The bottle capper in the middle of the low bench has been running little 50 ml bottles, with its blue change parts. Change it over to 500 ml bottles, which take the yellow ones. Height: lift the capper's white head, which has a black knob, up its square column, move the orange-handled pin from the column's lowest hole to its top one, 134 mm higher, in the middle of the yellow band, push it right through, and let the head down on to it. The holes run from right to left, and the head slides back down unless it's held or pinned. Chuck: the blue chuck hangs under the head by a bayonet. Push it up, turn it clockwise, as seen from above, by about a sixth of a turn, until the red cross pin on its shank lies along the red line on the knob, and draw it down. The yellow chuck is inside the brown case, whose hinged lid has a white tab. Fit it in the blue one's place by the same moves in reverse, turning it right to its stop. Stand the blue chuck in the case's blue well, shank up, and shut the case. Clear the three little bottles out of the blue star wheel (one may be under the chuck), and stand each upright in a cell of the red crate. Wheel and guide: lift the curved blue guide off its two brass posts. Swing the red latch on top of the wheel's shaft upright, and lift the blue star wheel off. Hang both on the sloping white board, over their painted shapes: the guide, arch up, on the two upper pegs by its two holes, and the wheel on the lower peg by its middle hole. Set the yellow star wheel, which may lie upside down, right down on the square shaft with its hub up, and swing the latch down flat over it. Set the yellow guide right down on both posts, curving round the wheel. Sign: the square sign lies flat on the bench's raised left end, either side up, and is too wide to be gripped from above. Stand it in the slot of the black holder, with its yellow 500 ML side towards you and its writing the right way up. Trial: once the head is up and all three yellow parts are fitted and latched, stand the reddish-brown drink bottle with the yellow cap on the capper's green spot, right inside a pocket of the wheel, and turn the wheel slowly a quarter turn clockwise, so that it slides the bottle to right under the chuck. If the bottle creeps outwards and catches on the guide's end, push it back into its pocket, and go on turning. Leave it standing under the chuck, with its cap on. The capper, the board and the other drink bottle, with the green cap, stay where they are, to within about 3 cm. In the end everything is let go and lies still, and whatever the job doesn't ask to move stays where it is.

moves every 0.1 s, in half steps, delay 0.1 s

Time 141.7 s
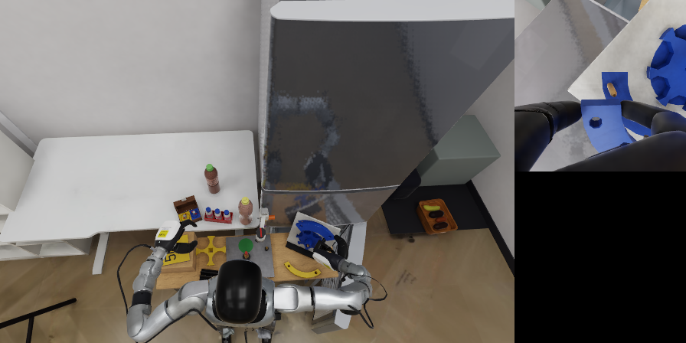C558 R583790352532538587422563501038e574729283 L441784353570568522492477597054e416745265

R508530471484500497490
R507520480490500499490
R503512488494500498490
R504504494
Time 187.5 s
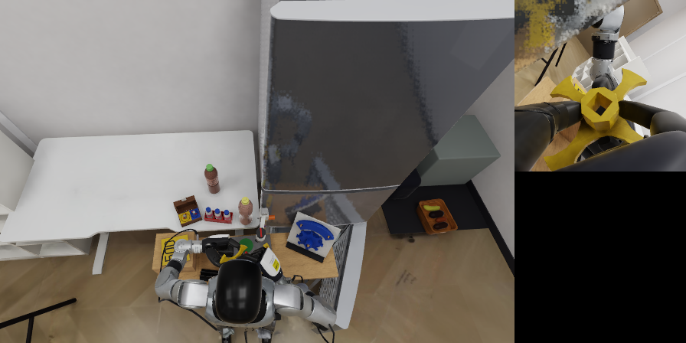C558 R487777322401514503490417555034e561761274 L486777322562466429579520559046e426762299

hold
hold
hold
hold
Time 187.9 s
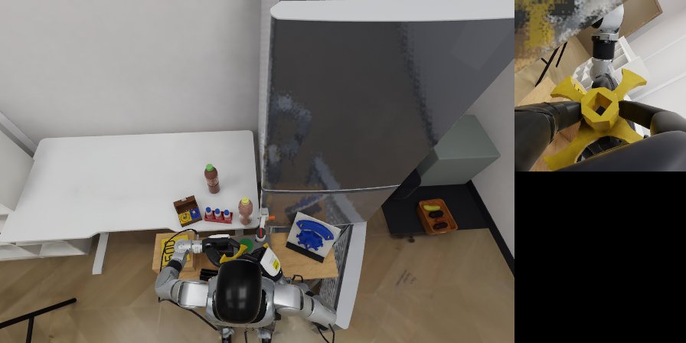C558 R487777322401514502490418556034e561761274 L486777322562466429579520559046e426762299

L500500500500500500531
L500500500500500500531
L500500500500500500524
R500500504 L500500498500502500507
R500498506
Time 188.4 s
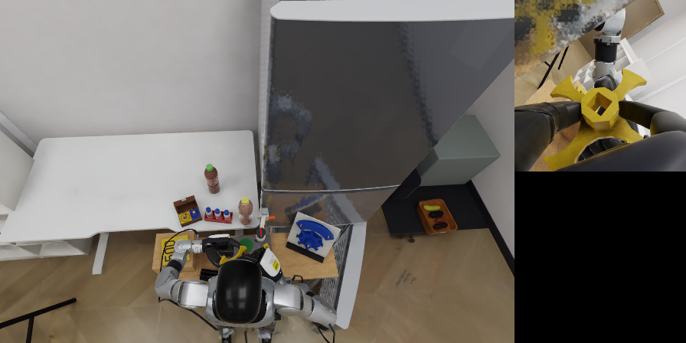C558 R486778321401514500489418556034e562761274 L487777322562466429578520559061e426762299

R500500504
R500500504
L481510519502498504500
L464520542504494506500
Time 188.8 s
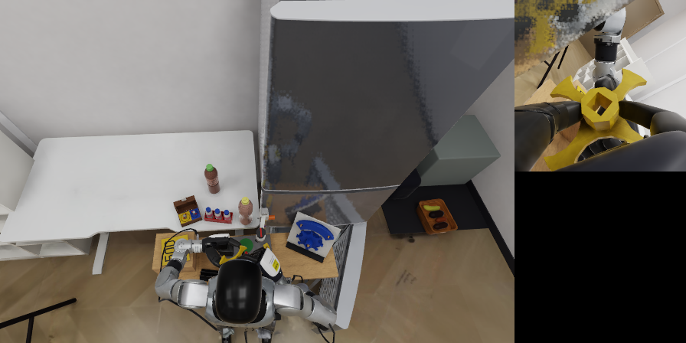C558 R486778321401514501489418556034e561761274 L486777323562466429579520559062e426762299

L466520542504494506500
L464514532511484513500
L459510524517478521500
L455504524523474525500
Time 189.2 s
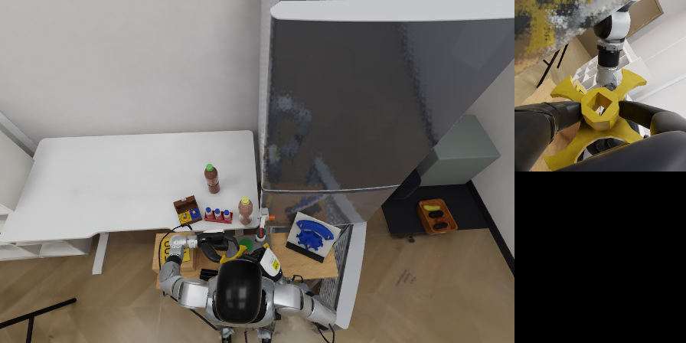C558 R486778322401514501489418556034e561761274 L480780329568473431574521564062e427761303

L463502524525476527500
R502522506488506497490 L461502524525476527500
R505544512474510493490 L463500524527476527500
R505560520462514492490 L463500526527474527500
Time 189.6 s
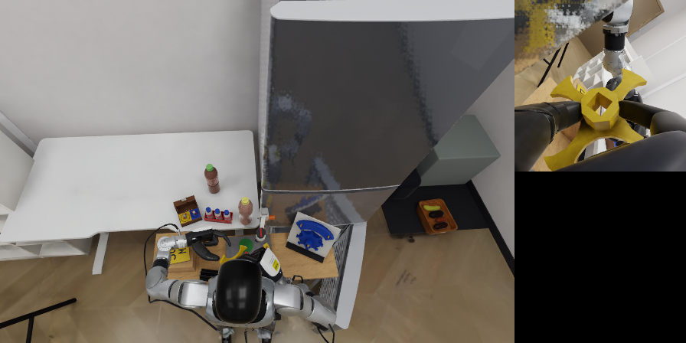C558 R487780322401515502489420559034e561761274 L473781333580493440559522577062e419755297

R505564520460514492490 L461498526530474528500
R503562522460516492490 L461498526530474528500
R501562524460516492490 L459496528529474526500
R500560528458516492490 L459496528529474526500
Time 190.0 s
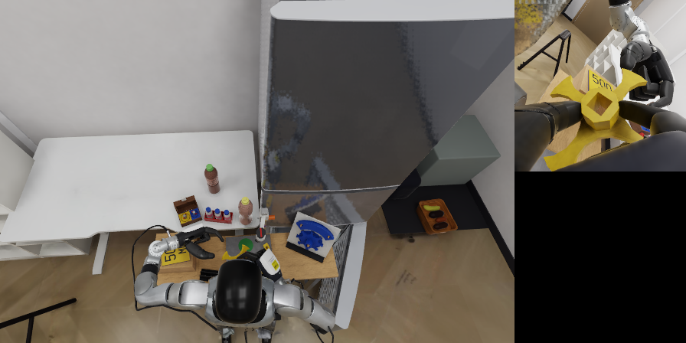C558 R488791325403522507491435576034e560762272 L466783338588514454543519588062e414748291

R500556530460514492490 L460496530530474528500e481444477
R504550530459514490490 L460496530530474528500e483442479
R504542530461516490490 L459496528530476528500
R508534528463516488490 L461498526527476527500
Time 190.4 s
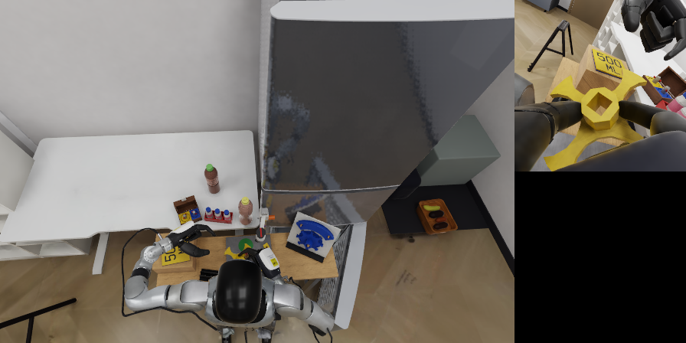C558 R489802330405530510495456590034e559762270 L459784343590535473525511596062e411739286

R512530529465518486490 L458494530530476528500
R514522527467518484490 L460492532532474530500
R514518527467518482490 L458496532532474530500
R514512527467518480490 L458496534530476530500
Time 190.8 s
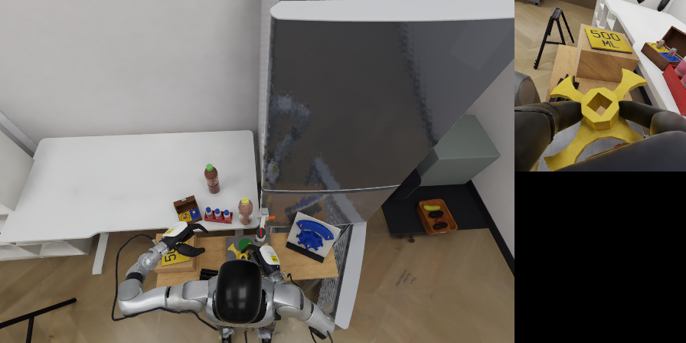C558 R492808334410541513503476597034e559762268 L451785346586551492509500600062e410730282

R514508527467518480490 L458494536532476530500
R511500525469518482490 L458494534530476530500
R509496524473516483490 L464492532528480529500
R507494520479512487490 L470490530523484523500
